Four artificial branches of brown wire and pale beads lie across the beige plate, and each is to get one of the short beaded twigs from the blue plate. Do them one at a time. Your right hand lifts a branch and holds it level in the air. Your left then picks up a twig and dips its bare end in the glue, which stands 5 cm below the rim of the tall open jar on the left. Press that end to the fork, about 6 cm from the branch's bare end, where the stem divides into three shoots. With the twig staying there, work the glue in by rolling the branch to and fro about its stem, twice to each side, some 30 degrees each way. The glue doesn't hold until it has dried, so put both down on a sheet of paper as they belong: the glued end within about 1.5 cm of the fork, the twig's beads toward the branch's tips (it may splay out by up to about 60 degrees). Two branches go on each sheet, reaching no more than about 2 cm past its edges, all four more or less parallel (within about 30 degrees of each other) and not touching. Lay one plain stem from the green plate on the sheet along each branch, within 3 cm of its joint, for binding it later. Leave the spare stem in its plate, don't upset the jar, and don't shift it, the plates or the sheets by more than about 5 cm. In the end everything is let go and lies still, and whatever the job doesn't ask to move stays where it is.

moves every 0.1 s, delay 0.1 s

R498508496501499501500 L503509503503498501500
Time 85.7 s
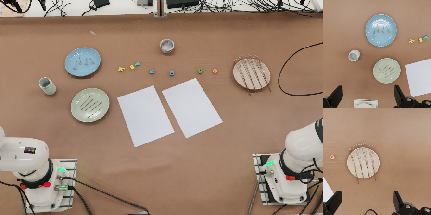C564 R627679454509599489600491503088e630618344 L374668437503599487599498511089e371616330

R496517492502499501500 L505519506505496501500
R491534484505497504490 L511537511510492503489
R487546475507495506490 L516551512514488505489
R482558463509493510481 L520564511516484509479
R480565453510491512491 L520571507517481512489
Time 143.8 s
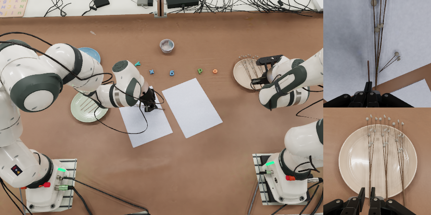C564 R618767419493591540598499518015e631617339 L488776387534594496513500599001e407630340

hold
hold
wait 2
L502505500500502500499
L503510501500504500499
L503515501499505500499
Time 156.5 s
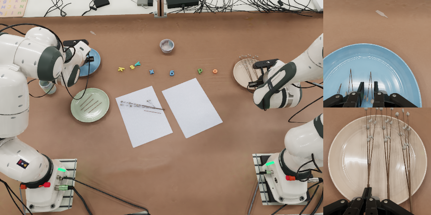C564 R617778422493592540598500519003e631624355 L387780466495582557600500509021e394644365

R499483500 L501509503501500499500
R497467505 L501510503
R496452510 L501512504
R482444515501499500496 L500513505
R471443517502497499496 L499514505
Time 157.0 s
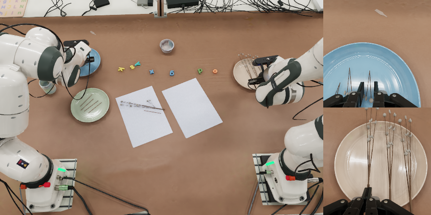C564 R615770425491592538598501521003e631620348 L388781465495582556600500509021e394644365

R452450517502494499496 L499514507
R435459517502491500496 L500514507
R422466518501489501497 L500514507502500499479
R415470519500489502496 L500514507502500499479
R414470518500489502496 L500514507502500499480
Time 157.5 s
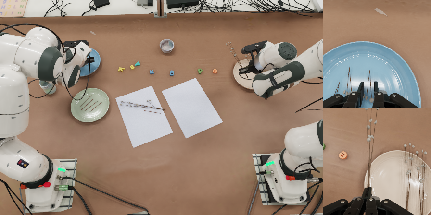C564 R594756431488592538594499533003e627616335 L388781465495582557600500509007e394644366

R416469517500488502496 L501515507502500499493
R417467511500489502497 L501515507501500499493
R417466506499489502496 L501515507501500499493
R416465498499488503497 L500506506
R415463493499488503496 L500498506500499500493
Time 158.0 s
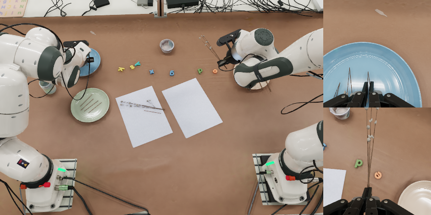C564 R565744434482592536587497550003e623616333 L388781466496582557600499508007e394644365

R416461487499487503496 L497480502497500503493
R419459483499487502496 L493463499493502505493
R421457478499486502496 L486453490488508508493
R423455475498486502496 L482446482485513509493
R424454471498486503496 L475447474483518510493
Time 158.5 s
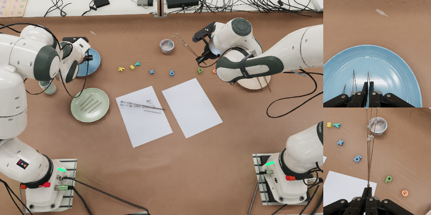C564 R537730428476592532576497564003e620615331 L385774465493587549600506503007e390638360

R424453469498486503496 L470452466482521510493
R425453467498486503496 L468459462482524510493
R426453465498486503496 L470463460483525510493
R427454463498486503496 L471467460484527510493
R427455462497486503496 L472469460484528510493
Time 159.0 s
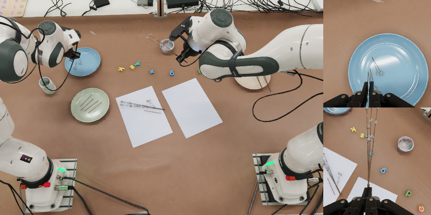C564 R512713417471592528564496577003e618615328 L373760454491595530595517473007e378624348

R434461466497488503496 L473473460484529509494
R439467470496489503496 L473476461484530508493
R451479479496491503496 L472479462485530507494
R461488485496493502496 L472482463485531506493
R472496492497495502496 L473485463485530507493
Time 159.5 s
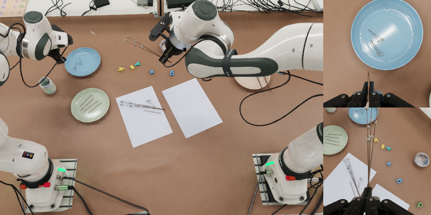C564 R496700406468591524555497584003e616616328 L362753441489599512576517437007e372619338

R479500495497496502496 L473488464484530507494
R484502496498497502496 L475490466484529508494
R486502496498498502496 L475491467485529508494
R487501495498498502496 L475492469486528510494
R487500495498498502496 L475492469487528510493
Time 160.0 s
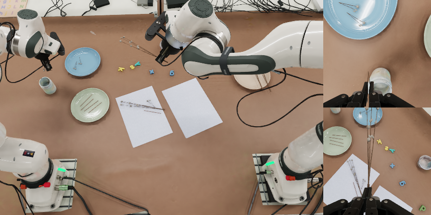C564 R494700406467592523554498584003e614616330 L351751428479598497546507412007e370617334

R488500496 L478496472490524510493
R491501497 L481500475492521508494
R495501499 L488505481494515505494
L494509487496510503493
L498505493498506501494
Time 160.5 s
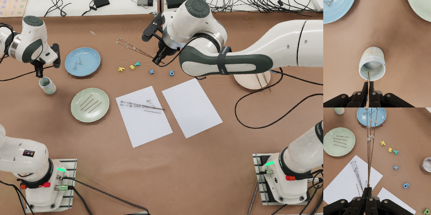C564 R490700405466592521552500585003e613617331 L344753420467594492524500403007e370616332

L500502499500504500494
R500498498 L501500502501503499494
R500499498 L502499503501503499494
R501499498 L502499503
L502499503
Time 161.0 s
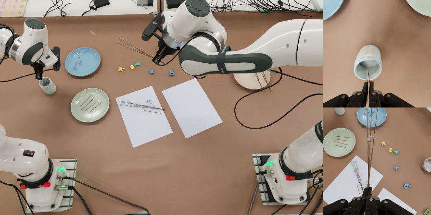C564 R490700405465592520552501585003e613617331 L344754419466594492522499403007e370616332

R502499500 L501499502
R502499500
R502499500
R502499500
R502499500
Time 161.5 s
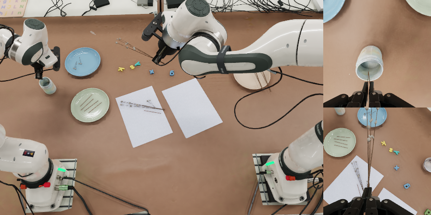C564 R490700405465592520552501585003e613617331 L344754420466594493520500402007e370616332

R502499500
hold
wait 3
R502501499
R502502499
R501502499
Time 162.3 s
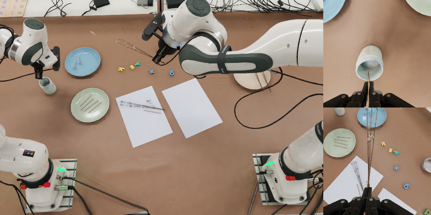C564 R490700405465591520552501585003e614617331 L344754420466594493520500402007e370616332

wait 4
L501503502
L502505504
L503507506
L503507506
L503510506
L503513506
L503514506
L503517506
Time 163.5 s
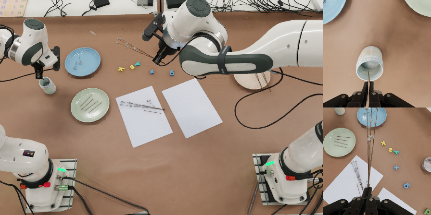C564 R491700405465591521552501585003e614617331 L344754420467594494520500402007e370616332

L503519507
L503518507
L503519508
L503520508
L503518508
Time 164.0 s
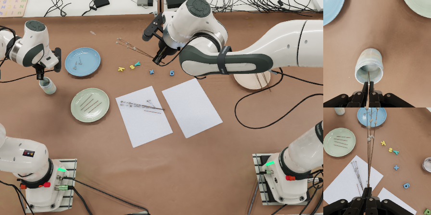C564 R491700405465591521552501585003e614617331 L345757420467594493519500402007e370617333

L501519508
L500519507
L500518507
L499519507
L499520507500497501494
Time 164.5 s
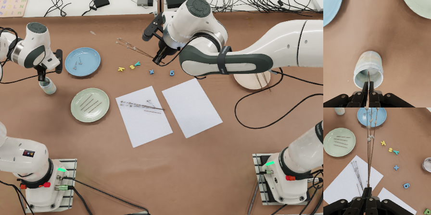C564 R491700405465591521552501585003e614617331 L345759420468594493518499402007e370618335

L499519507500497501494
L499519507500497501494
L499520507500497501494
L499518508500497502494
L499519508500497502494
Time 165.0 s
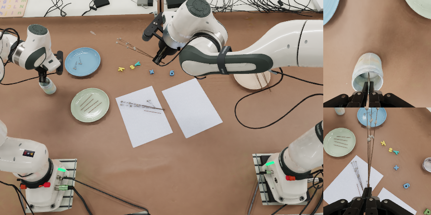C564 R491700405465591521552501585003e614617331 L345762419468595493519499402007e370619338

L499520508501497502494
L499518509501498502494
L498518509
L498518508
L498517508500498502494
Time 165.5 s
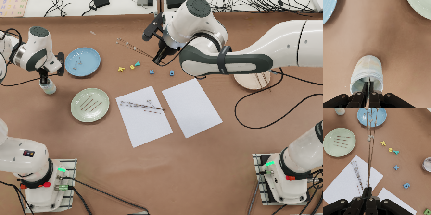C564 R491700405465591521552501585003e614617331 L346765419468595493519499402007e370619340

L498517508500498502494
L498517508500498502494
L498517508501498502494
L498517508501498502494
L498517508501498502494
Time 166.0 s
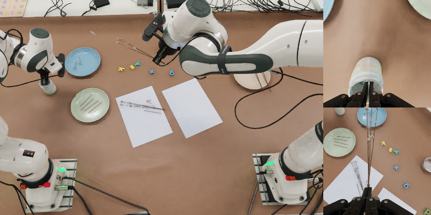C564 R491700405465591521552501585003e614617331 L346767419469595493519499402007e371620341

L499516506500498502494
L499514505500498503494
L499513505500497503494
L500512506501498502494
L499511506501498502494
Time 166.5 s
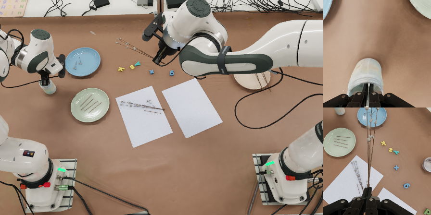C564 R491700405465591521552501585003e614617331 L346768419469595493519499402007e371621342

L499511506500498502494
L498511505500498502494
L499510506
L499508507
L500507506
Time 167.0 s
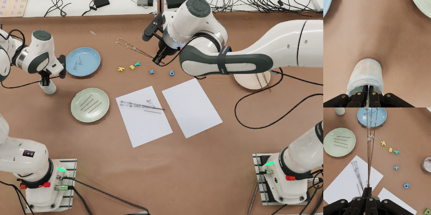C564 R491700405465591521552501585003e614617331 L346769420468594493520499402007e371621343

L500500500
L500500500
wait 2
L502489496499500499494
L504478493499500498494
L503466494
L503455496498500498494
L506438493496501496494
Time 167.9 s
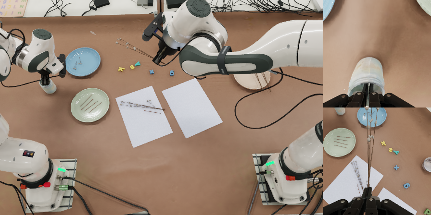C564 R491700405465591521552501585003e614617331 L345766421466594492521500402007e371620340

L509426489495501494494
L522420486495507491494
L534419485495513488494
L548422485495521484494
L556426485495526482494
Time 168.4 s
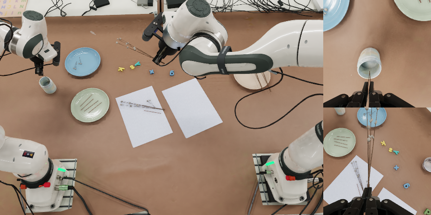C564 R491700405465591521552501585003e614617331 L350743421471595490513494401007e370615327

L559430487494528482494
L558432489493529482494
L558433491492529483494
L558433493492530484494
L560432494493530485494
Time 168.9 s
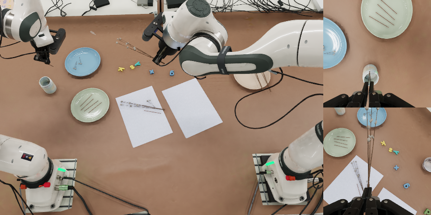C564 R491700405465591521552501585003e614617331 L369720421485598491478487403007e369613315

L561432493494530485494
L566434491494531485494
L571436489494532485494
L577445488494533484494
L583452487494534483494
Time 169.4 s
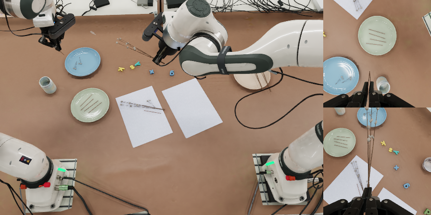C564 R491700405465591521552501585003e614617331 L392700422494599488444487418007e370612314

L587465488494533482494
L589476491494533482494
L591485493494532482494
L591489495494531481494
L591490495494530480494
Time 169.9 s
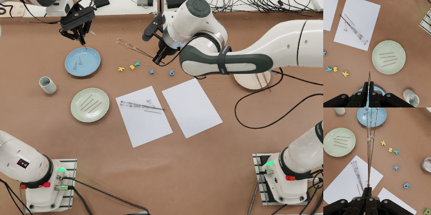C564 R491700405465591521552501585003e614617331 L423692420508599485417498444007e374613318

L590488495493529479494
L589486494492528479494
L588484494492527478494
L588483495490526478494
L587483495489526478494
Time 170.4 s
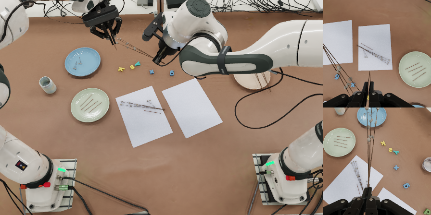C564 R491700405465591521552501585003e614617331 L454691419523594473406515471007e384618331

L584484496488525480494
L581485497488524481494
L568495496490520484494e528537551
L555503495491517486494e520533543
L535504494493512488494
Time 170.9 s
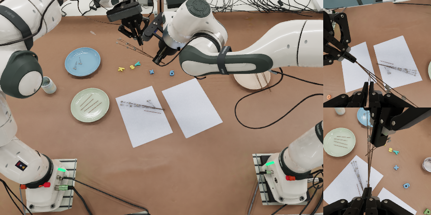C564 R491700405465591521552501585003e614617331 L480694418528586457404526490007e394627346

L518501494495509490494
L507491495497506491494
L503482495498505491494
L504478494498504491494
L504478494498504491494
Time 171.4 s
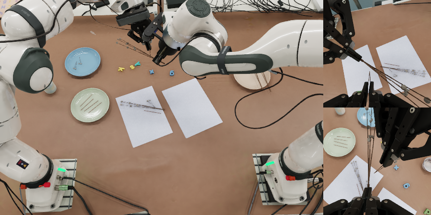C564 R491700405465591521552501585003e614617331 L483700419528584453404527493007e397632352

L504478493498504492494
L505478493498504492494
L502481493499503493494
L500486495499502496494
L498492496
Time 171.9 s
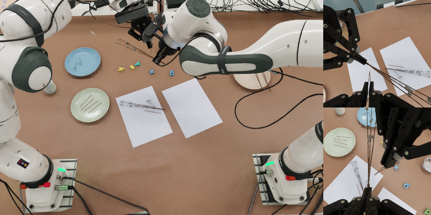C564 R491700405465591521552501585003e614617331 L485695418532581451406534495007e396632352

L498497496
L500501498
L500503498
L500503499
L500503499
L500503499
L500503500
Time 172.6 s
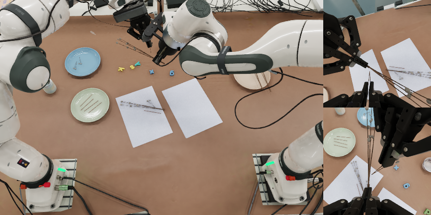C564 R491700405465591521552501585003e614617331 L485694417532581451406534496007e396631351

hold
hold
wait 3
L502500493
L502500485
L503500483
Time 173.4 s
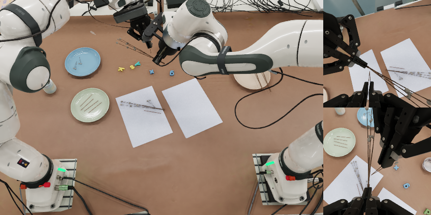C564 R491700405465591521552501585003e614617331 L485695416532581451406534495007e396631351

L503499484
L501500489
L499501494
L498503498
L499504501
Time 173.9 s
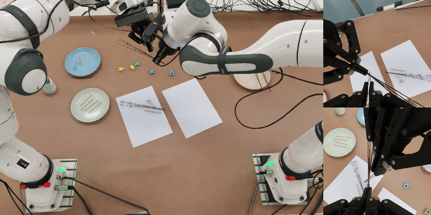C564 R491700405465591521552501585003e614617331 L486695412531581451406534496007e395629348

L499504502
L500504503
L500504503
L500505503e495501505
L500504503e495501505
